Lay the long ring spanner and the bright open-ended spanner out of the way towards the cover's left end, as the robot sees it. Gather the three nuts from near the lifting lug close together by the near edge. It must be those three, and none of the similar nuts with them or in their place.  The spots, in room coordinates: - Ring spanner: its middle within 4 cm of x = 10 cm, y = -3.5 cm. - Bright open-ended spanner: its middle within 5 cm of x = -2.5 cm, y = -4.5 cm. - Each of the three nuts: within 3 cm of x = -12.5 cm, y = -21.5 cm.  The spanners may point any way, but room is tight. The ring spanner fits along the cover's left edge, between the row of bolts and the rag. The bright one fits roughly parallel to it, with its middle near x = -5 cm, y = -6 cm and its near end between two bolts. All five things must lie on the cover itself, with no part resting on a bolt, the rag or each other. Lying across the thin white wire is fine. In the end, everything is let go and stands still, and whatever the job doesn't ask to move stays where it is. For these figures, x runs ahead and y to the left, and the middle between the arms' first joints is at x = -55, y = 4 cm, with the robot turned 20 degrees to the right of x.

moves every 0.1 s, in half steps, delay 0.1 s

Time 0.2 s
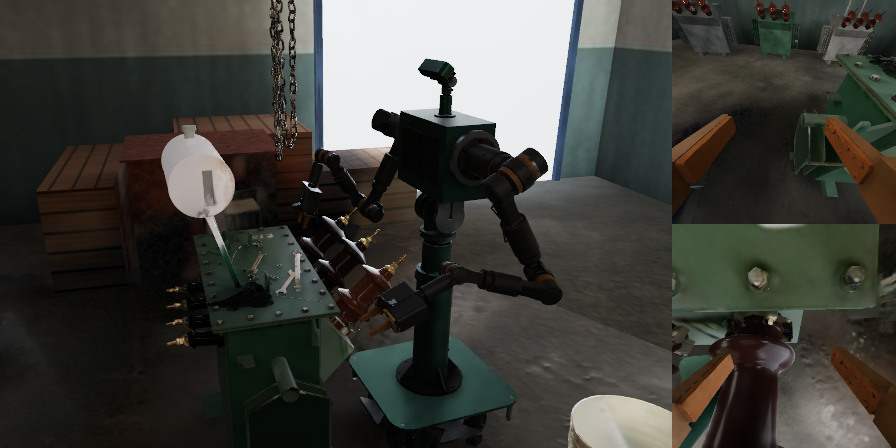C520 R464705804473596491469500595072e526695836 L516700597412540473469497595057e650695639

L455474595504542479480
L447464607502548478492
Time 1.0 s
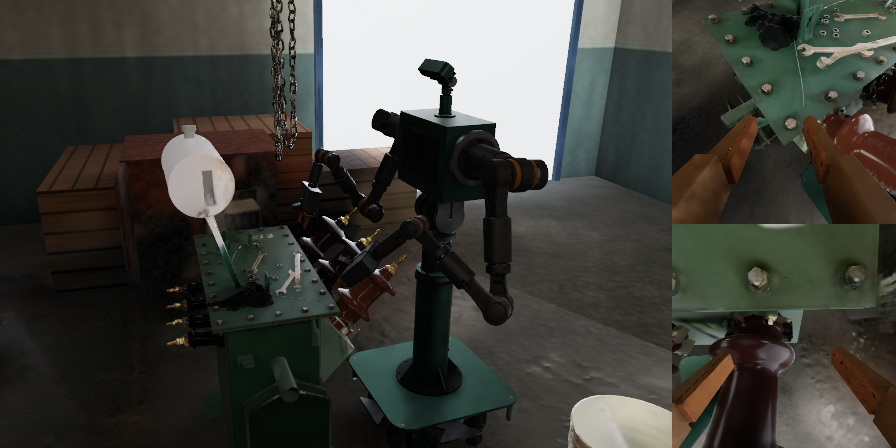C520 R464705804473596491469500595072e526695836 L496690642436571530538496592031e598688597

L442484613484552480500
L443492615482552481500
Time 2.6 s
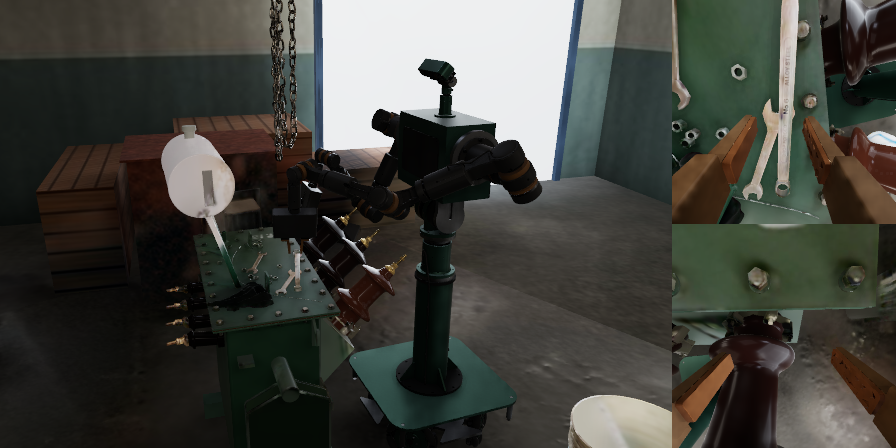C520 R464705804473596491469500595072e526695836 L464695709498598520600501507031e532633655

L503504503
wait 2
L504522502
L505540503
L508556507
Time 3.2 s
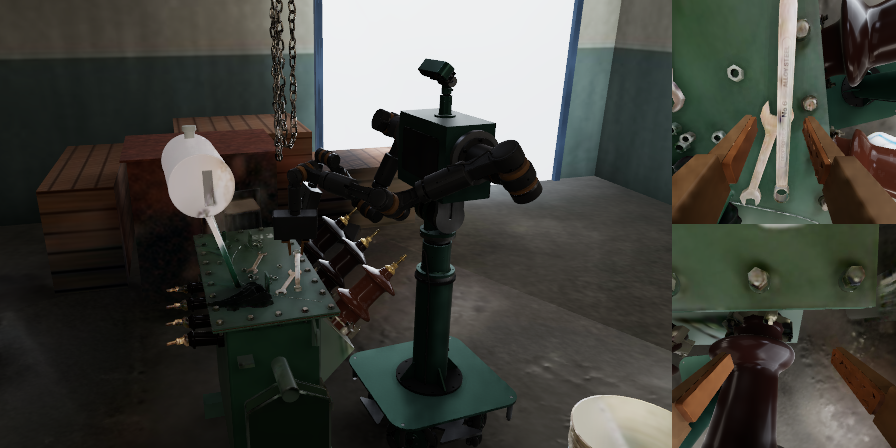C520 R464705804473596491469500595072e526695836 L465697709498598521600500507031e533634655

L508564507500502497500
L507552505
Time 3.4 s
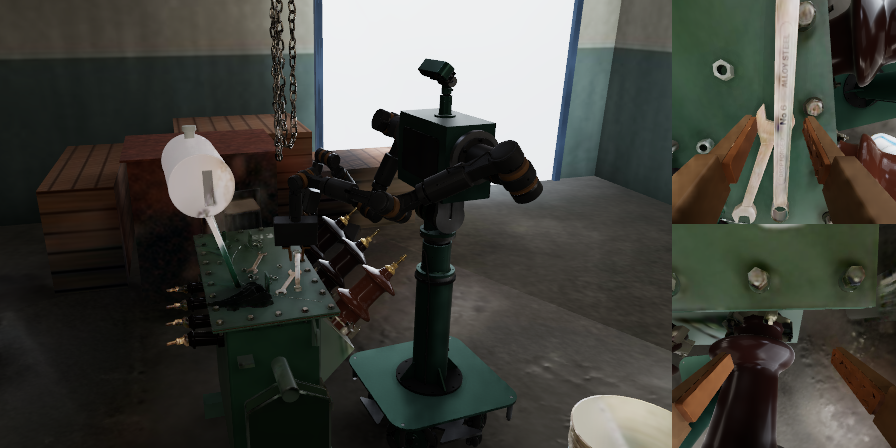C520 R464705804473596491469500595072e526695836 L465704709498598521600500507031e533636656

L504532502e511518517
L503518500500500500468e509518511
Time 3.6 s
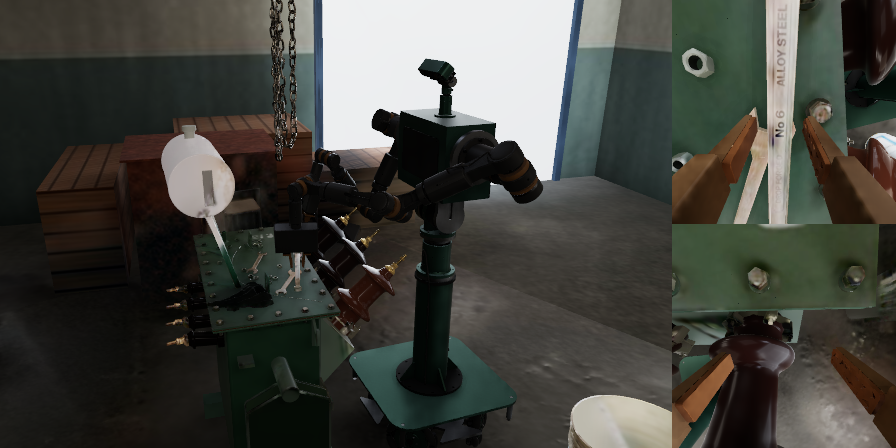C520 R464705804473596491469500595072e526695836 L465708709499598520600500506031e534637657

L505510506502500499468
L501504502500500500477
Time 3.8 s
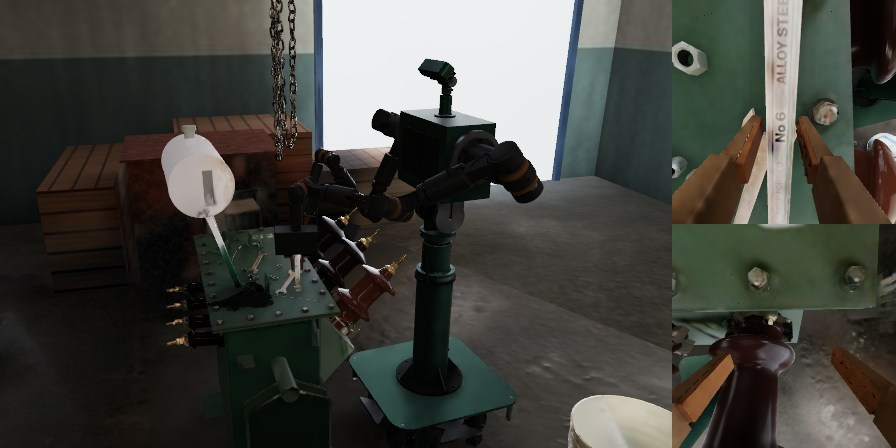C520 R464705804473596491469500595072e526695836 L466710709499598520600500506019e535638659

L501502502500500500484
L501502502500500500484
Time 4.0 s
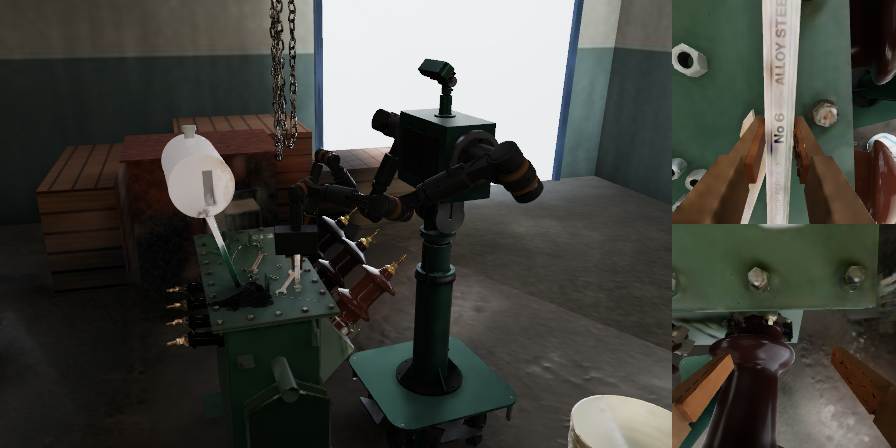C520 R464705804473596491469500595072e526695836 L466710710499598520600500506016e535638659

L501502502500500500484
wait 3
L503480495
L504458489
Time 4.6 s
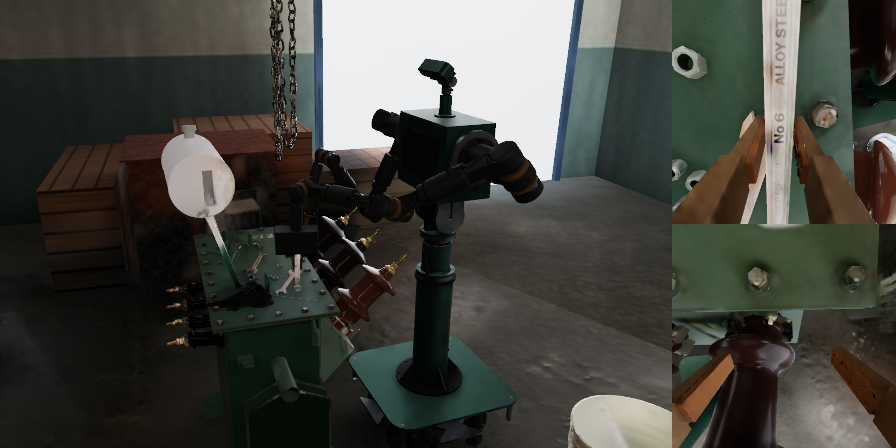C520 R464705804473596491469500595072e526695836 L466709710499598521600500506016e535639658

L503430475500494500490
L504410461500488500490
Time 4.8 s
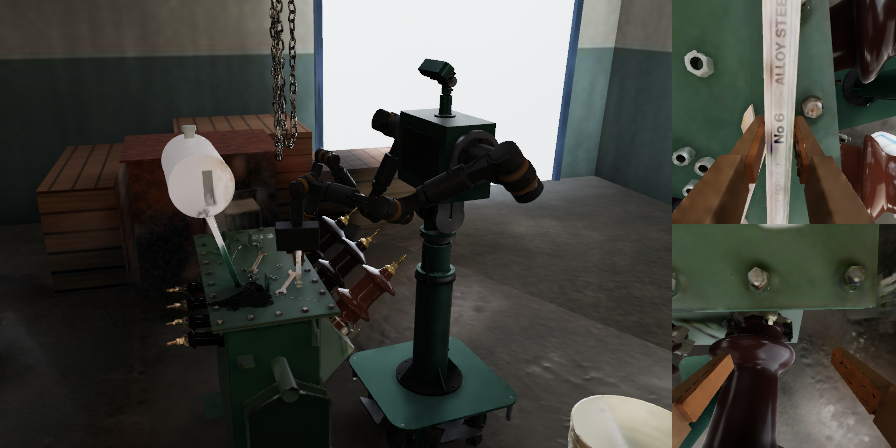C520 R464705804473596491469500595072e526695836 L467704708500598520600499506016e535640656

L505428432501466502490
L505452411501446502490
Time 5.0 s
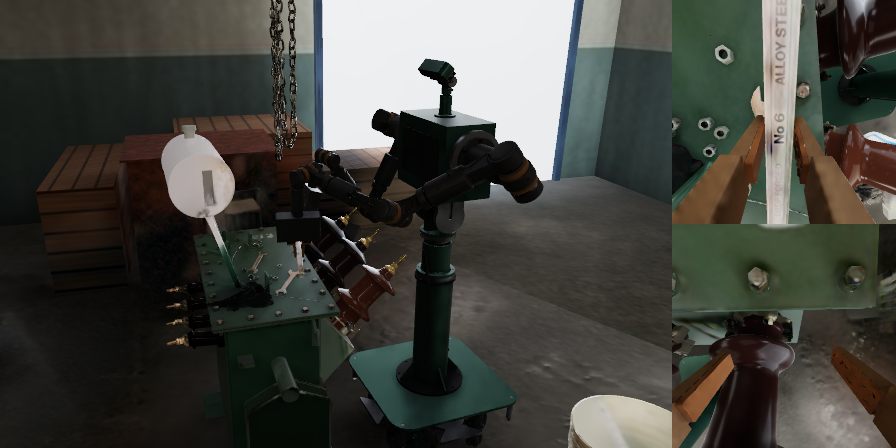C520 R464705804473596491469500595072e526695836 L468694703498598520599499514016e535641650

L508480404500442500490e523562446
L504492409500442500490e527556460
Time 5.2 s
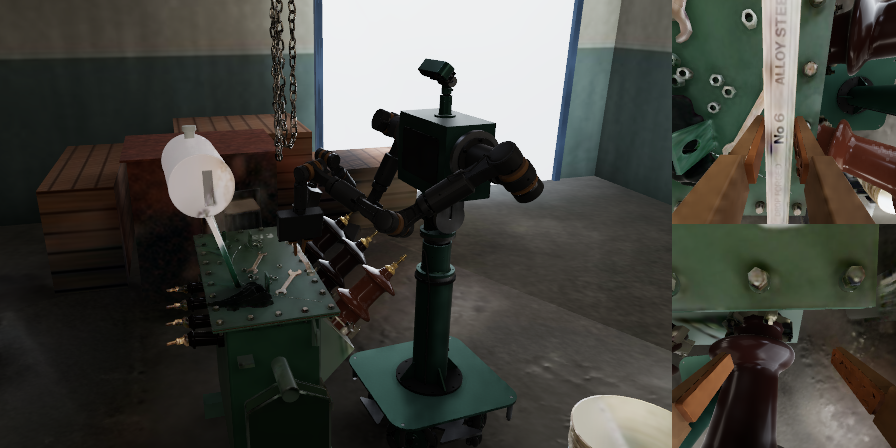C520 R464705804473596491469500595072e526695836 L468690693493598519594500535016e536647643

L506500415500440500490
L505502414500440500490
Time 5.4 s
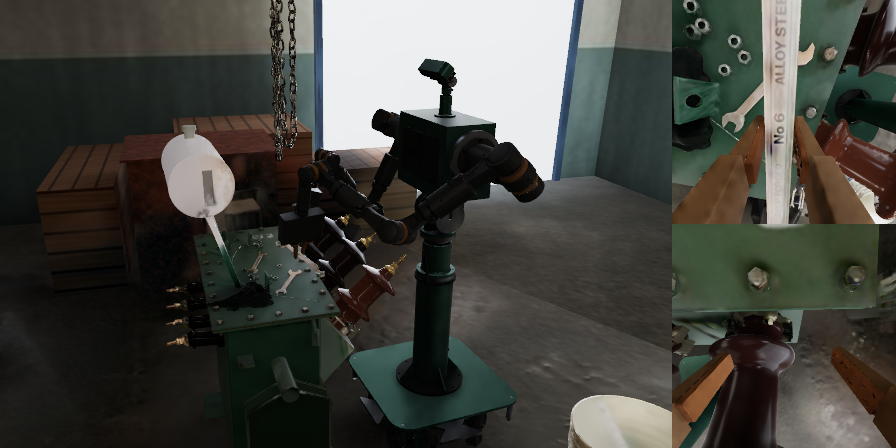C520 R464705804473596491469500595072e526695836 L469689684489598517583500555016e539652639

L499502419500440500490
L493502421500440500490
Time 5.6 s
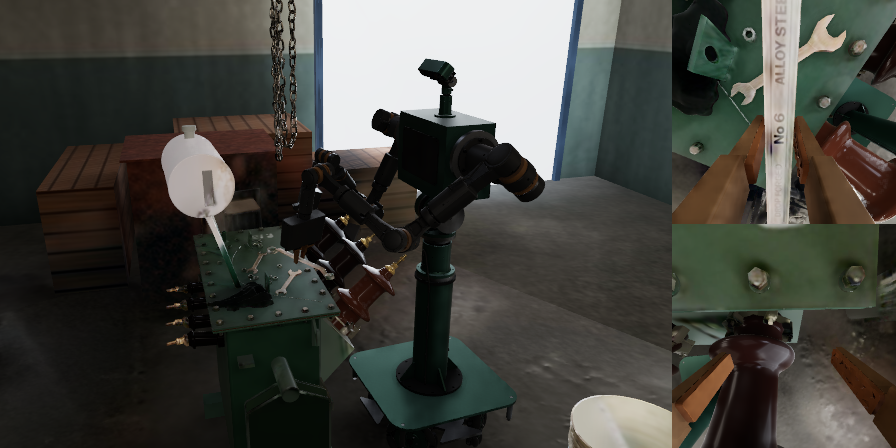C520 R464705804473596491469500595072e526695836 L469689675485598514568500573016e541656636

L485502427500440500490
L481502431500440500490
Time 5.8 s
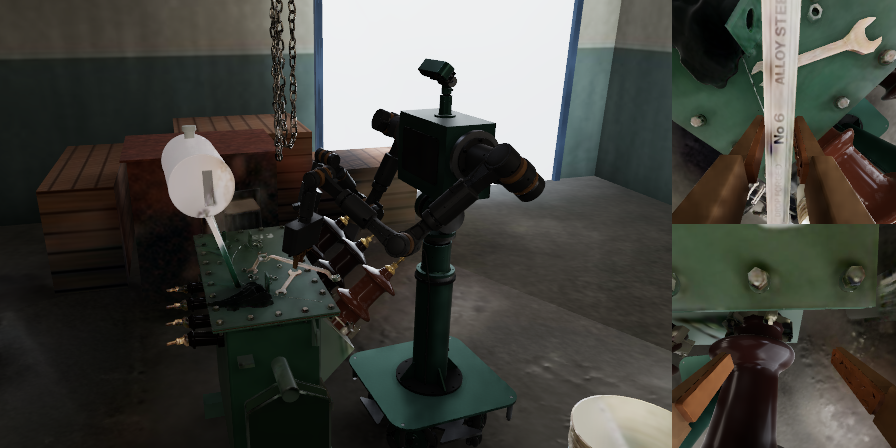C520 R464705804473596491469500595072e526695836 L468690667483598510550500587016e542658634

L474502439500440500490
L465504444500440500490
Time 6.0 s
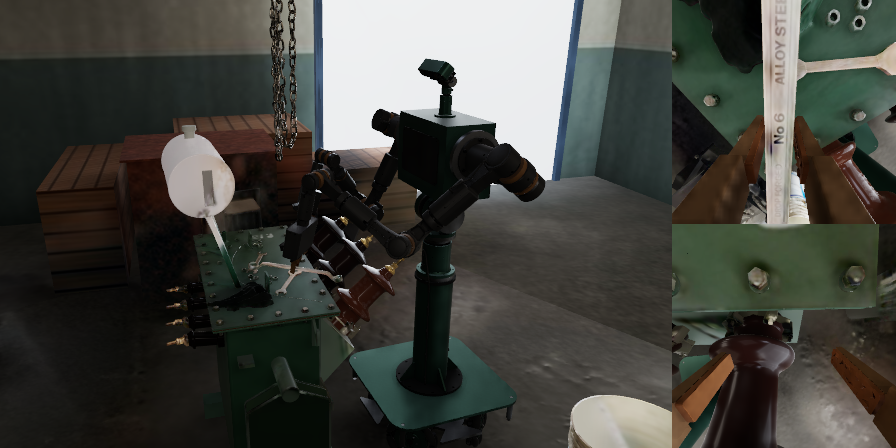C520 R464705804473596491469500595072e526695836 L465690659481598506528500596016e543659634

L459508446500440500490
L456512448500440500490
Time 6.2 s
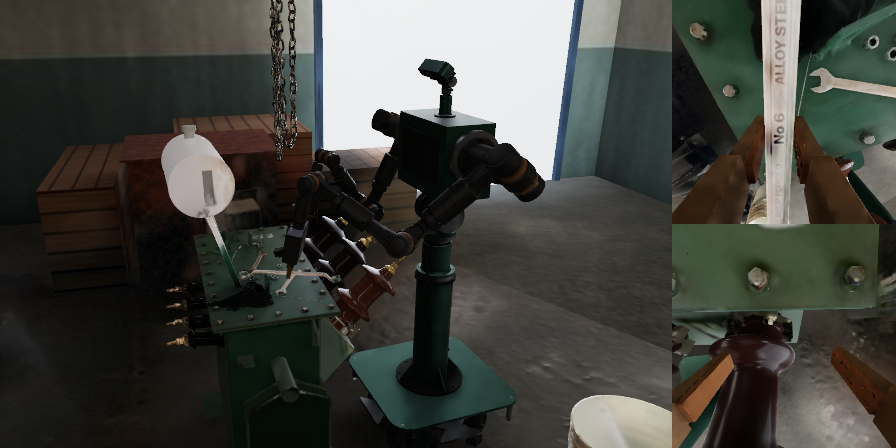C520 R464705804473596491469500595072e526695836 L461691653480598501505500600016e542657634

L455542454500450500490
L456568461500460500490
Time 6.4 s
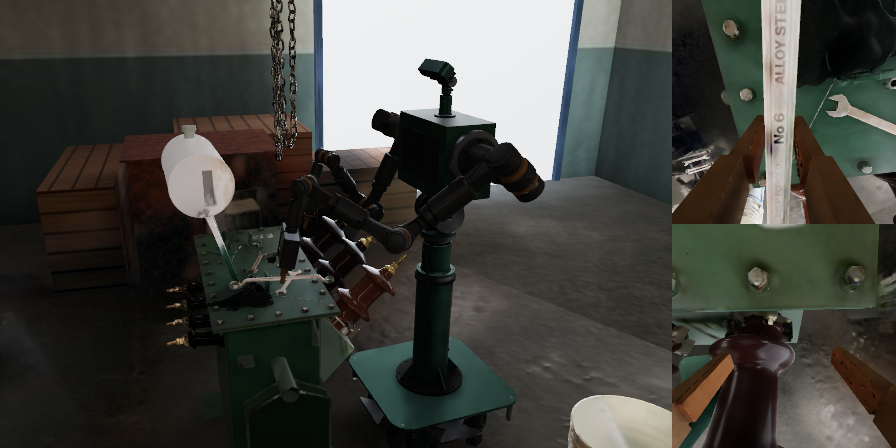C520 R464705804473596491469500595072e526695836 L456694647480598497484500599016e540655635

L473572476499478498490
L485564491
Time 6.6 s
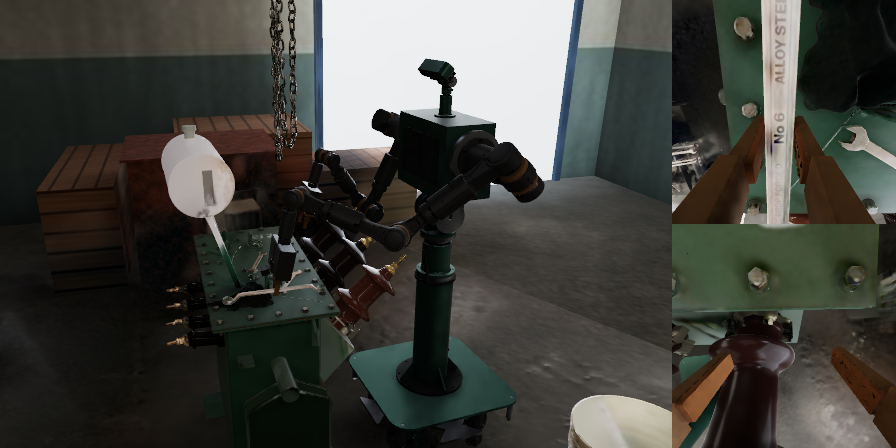C520 R464705804473596491469500595072e526695836 L452702644481598495471500596016e540653635

L492546496
L497530497
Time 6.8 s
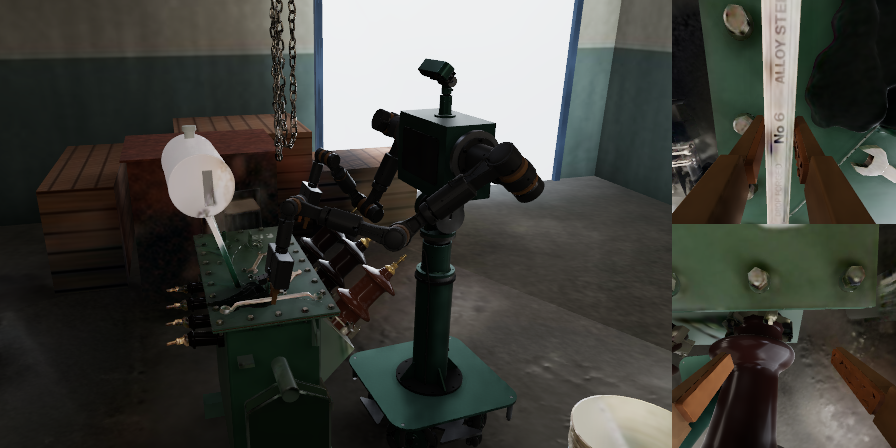C520 R464705804473596491469500595072e526695836 L451708643481598494469500595016e540653636

L499514498500500500514
L500506500500500500512
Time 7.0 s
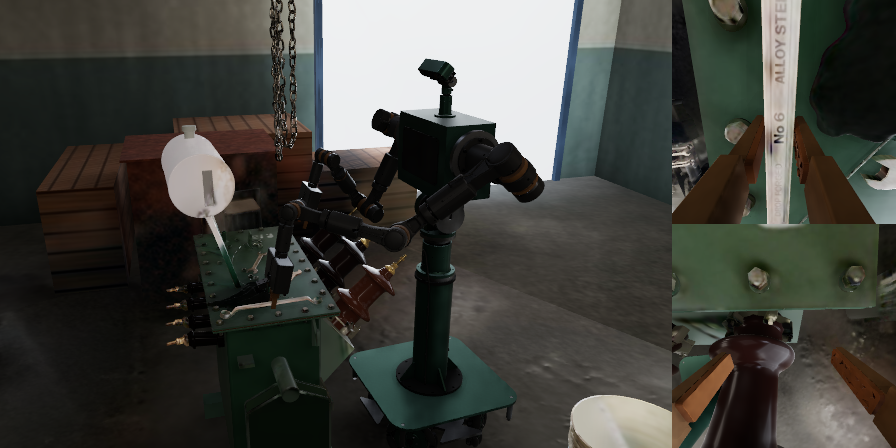C520 R464705804473596491469500595072e526695836 L450710643481598494469500595017e540654636

L500502500500500500510
hold
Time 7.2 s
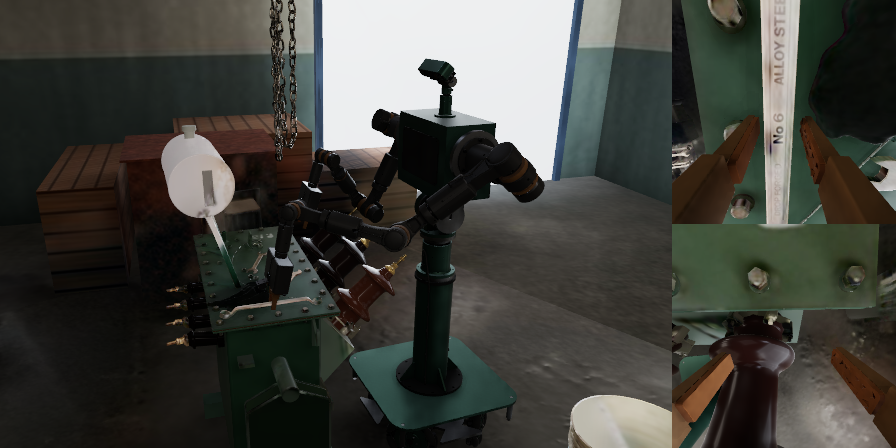C520 R464705804473596491469500595072e526695836 L450710643481598494470500595028e540654636

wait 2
L498476501
L500452500
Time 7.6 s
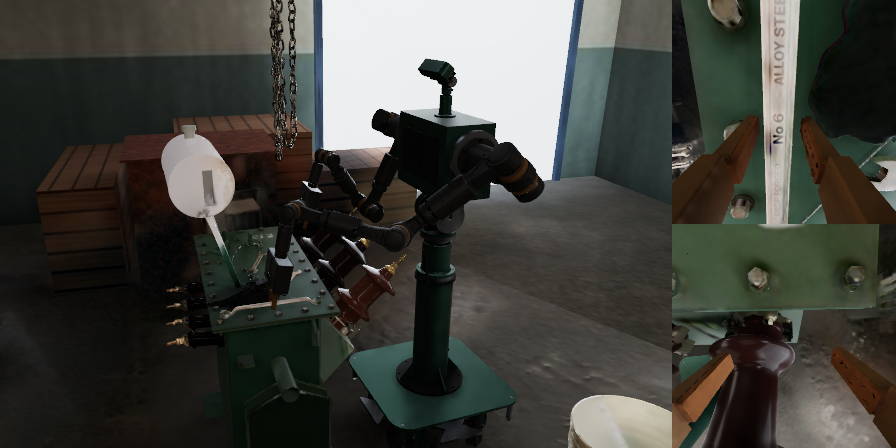C520 R464705804473596491469500595072e526695836 L450710643481598494469500595028e540653636

L499426511501514502500
L502412522500528500500
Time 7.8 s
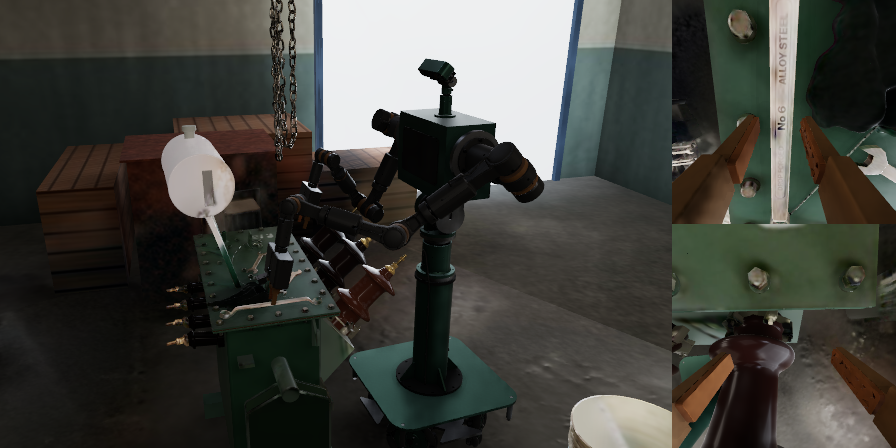C520 R464705804473596491469500595072e526695836 L451704643481598494472500596028e539652635

L503436536498544501500
L506466549498558501500
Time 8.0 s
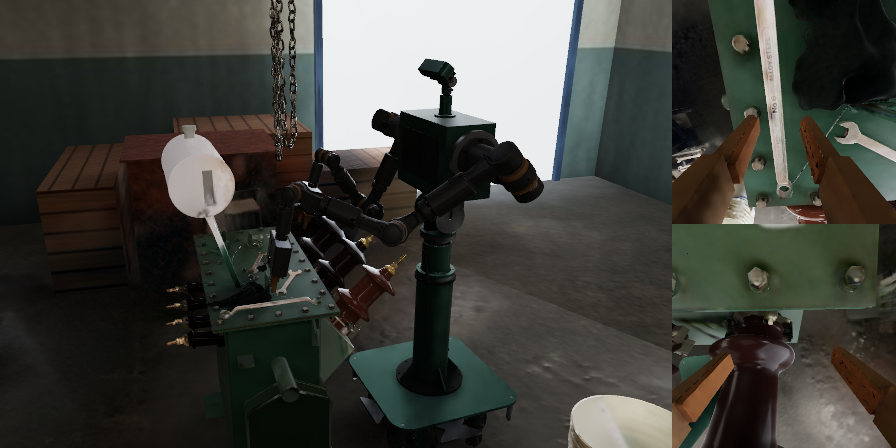C520 R464705804473596491469500595072e526695836 L451695646481598497485500599028e538649635

L510490554497562500500
L509498552497562500500
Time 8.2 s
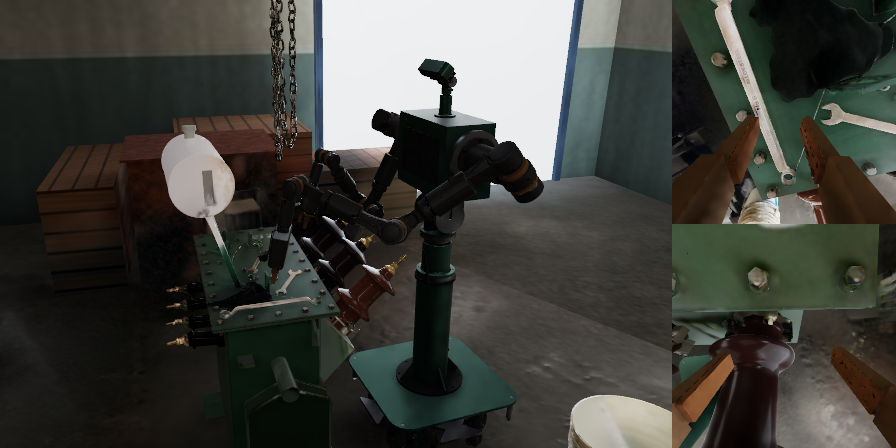C520 R464705804473596491469500595072e526695836 L452692652480598501508501600028e537649635

L510502551499562498500
L510502551497562500500
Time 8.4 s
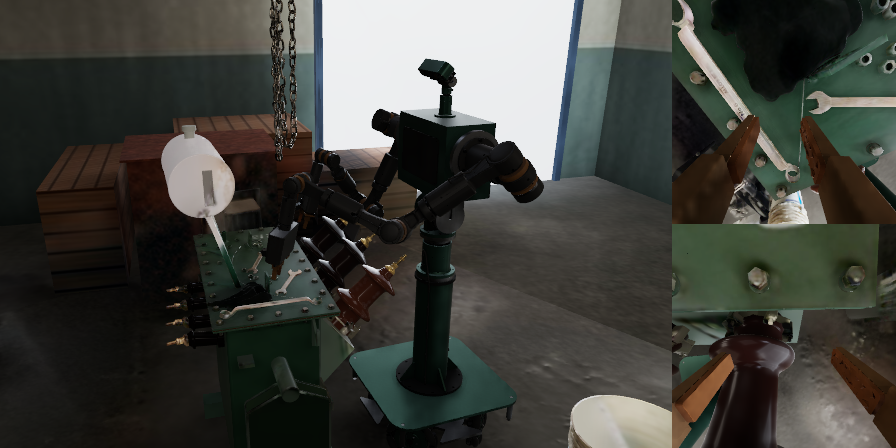C520 R464705804473596491469500595072e526695836 L453692658481598505532501595028e537648635

L509500552498562501500
L510502554498562501500
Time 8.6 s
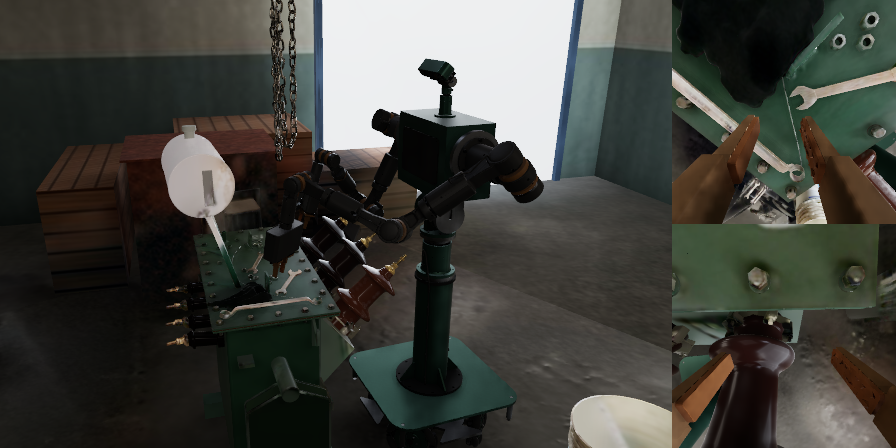C520 R464705804473596491469500595072e526695836 L454693663483598508553502584028e537648636

L510504551498562501500
L510506551498562501500
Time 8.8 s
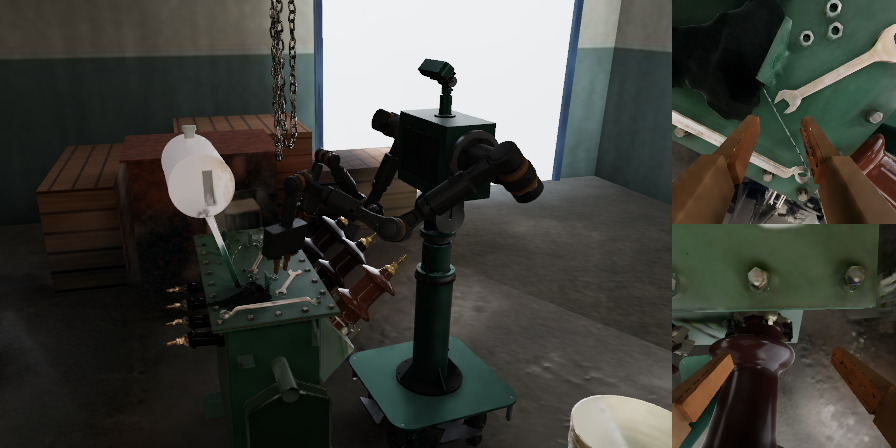C520 R464705804473596491469500595072e526695836 L455693669485598512572503569028e536647636

L510512551498562501500
L510516554498562501500
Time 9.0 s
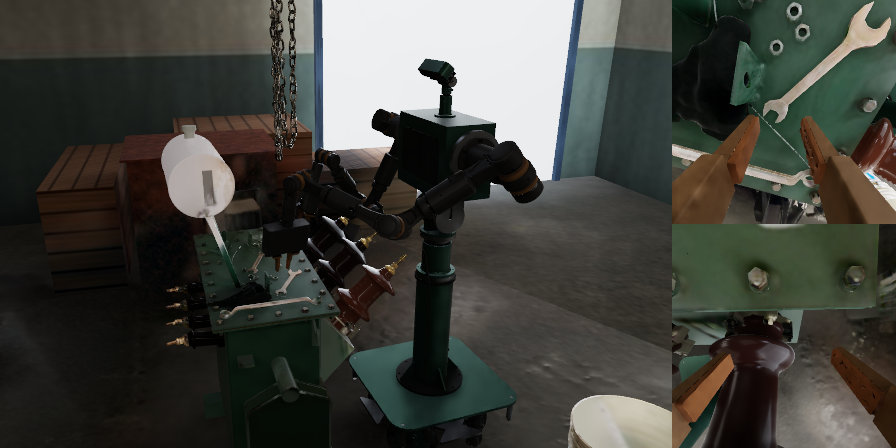C520 R464705804473596491469500595072e526695836 L457694674487598515587504550028e535645637

L510524554497562503500
L510528554497562503500
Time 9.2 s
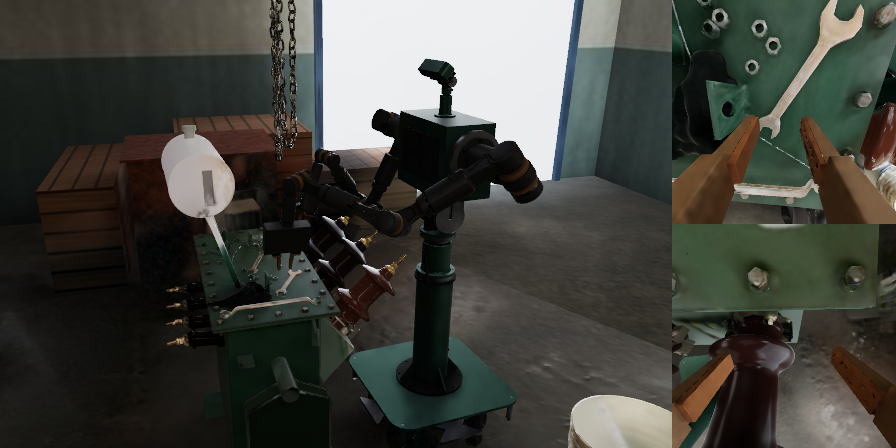C520 R464705804473596491469500595072e526695836 L458696680490598516596505528028e535643640

L510532548498558501500
L508530545498554501500
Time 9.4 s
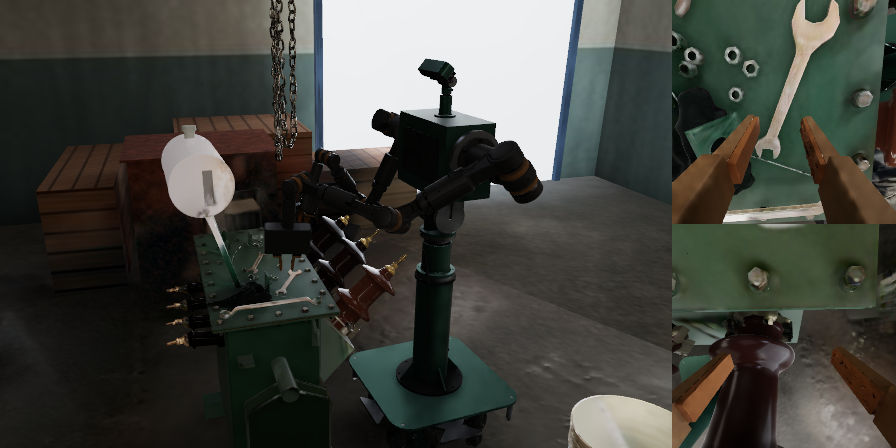C520 R464705804473596491469500595072e526695836 L459700685494598518600506504028e534641643

L506524533500538500500
L505514522500524500500
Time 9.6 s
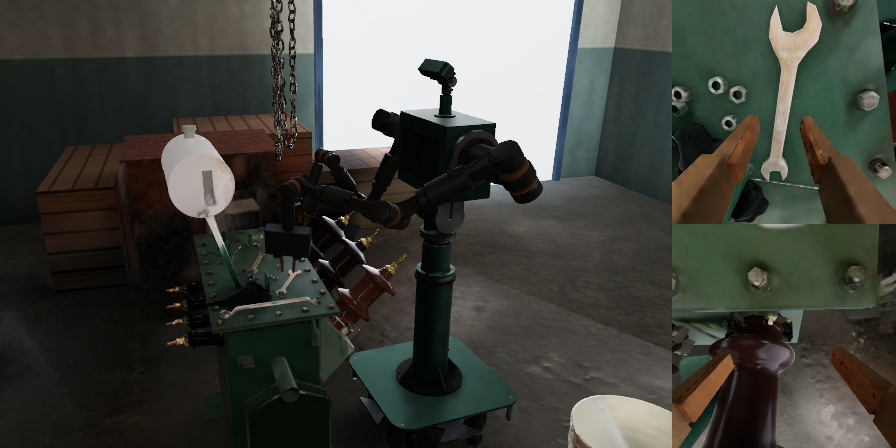C520 R464705804473596491469500595072e526695836 L460703689497598518599506486028e533639646

L503506510500510500500e503502513
hold
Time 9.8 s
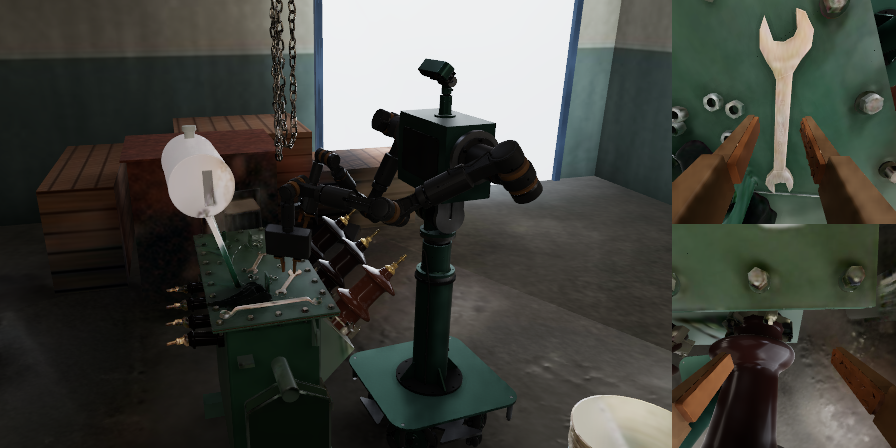C520 R464705804473596491469500595072e526695836 L460704691498598518598506479028e533638648

hold
hold
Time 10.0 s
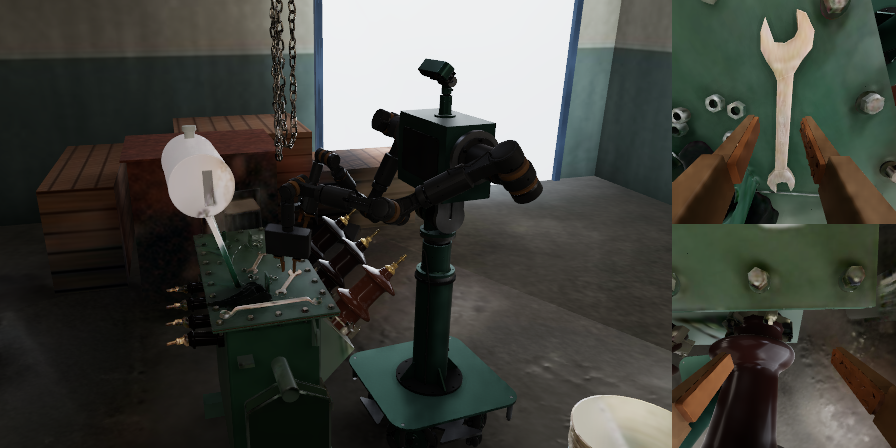C520 R464705804473596491469500595072e526695836 L460704691498598518598506479028e533638649

hold
L500514500500502503500
L500528500
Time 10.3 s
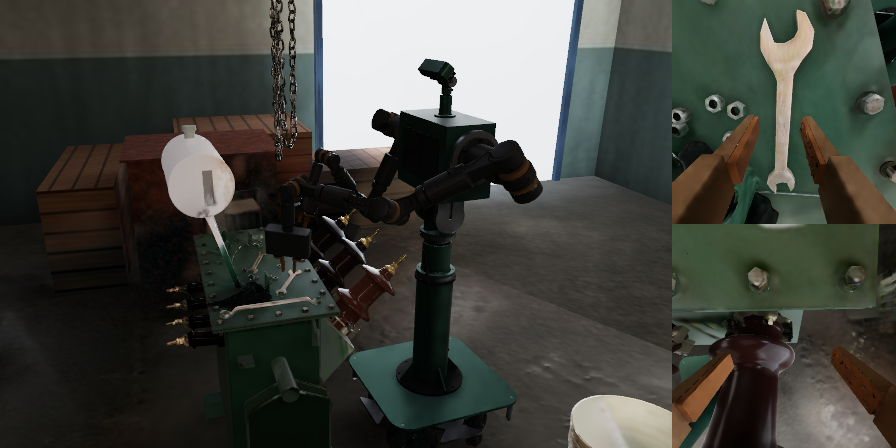C520 R464705804473596491469500595072e526695836 L460704692497598518597507479028e533638649

L502532499
L500528500
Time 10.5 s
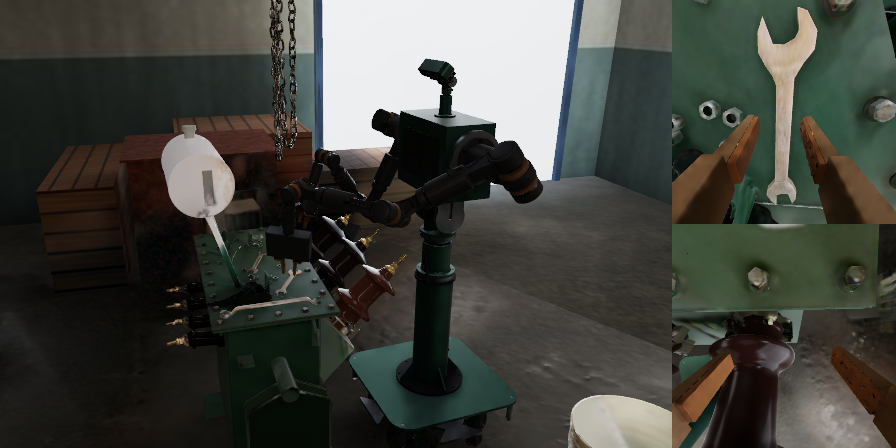C520 R464705804473596491469500595072e526695836 L460707692497598519597508478028e534640649

L501520502
L501512502
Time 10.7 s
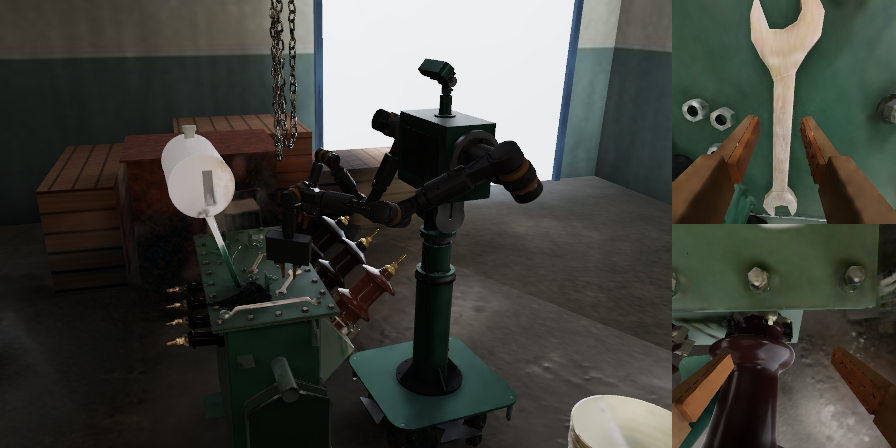C520 R464705804473596491469500595072e526695836 L460710692497598519597507478028e534640649

L500506500
hold
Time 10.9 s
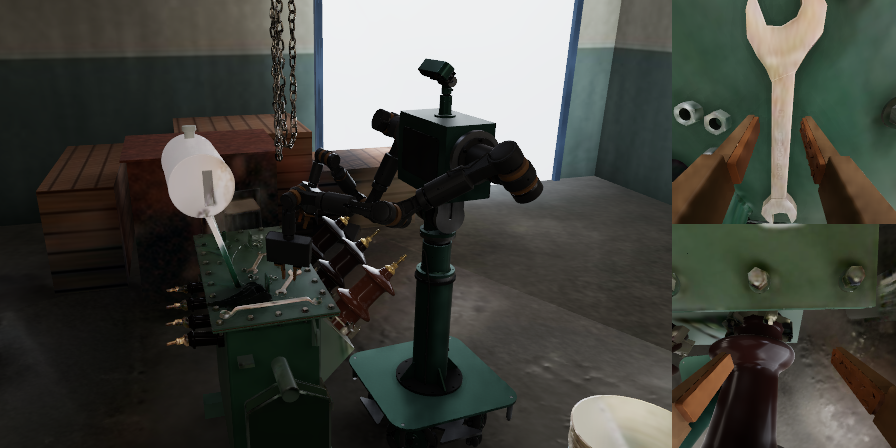C520 R464705804473596491469500595072e526695836 L460711692497598519597507478028e534640649

hold
hold
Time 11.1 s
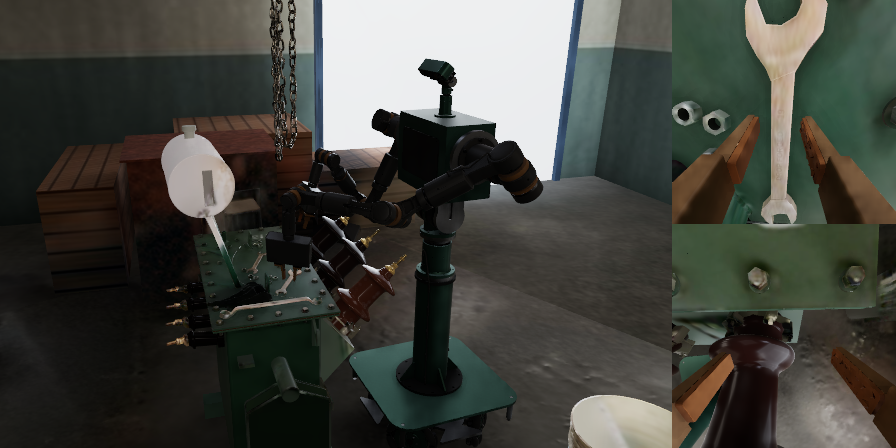C520 R464705804473596491469500595072e526695836 L460711692497598519597507478028e534640649

L500502500
L500504500
L500506500
L500506500
